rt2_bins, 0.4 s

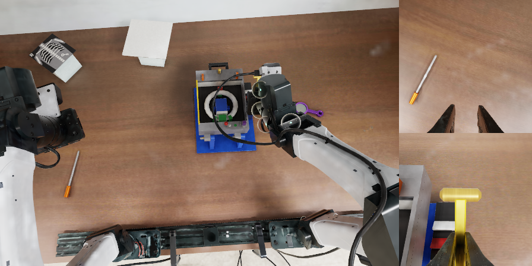R 398 -157 130, 76 -1 -65, -2 -100 -1, 7. L 269 324 239, 33 10 -94, 30 -95 0, 18. Camera 61 30 791, 31 -1 -95, -7 -100 -1

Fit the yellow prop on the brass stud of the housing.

0 129 129 128 128 128 128 255 128 128 128 128 128 128 204
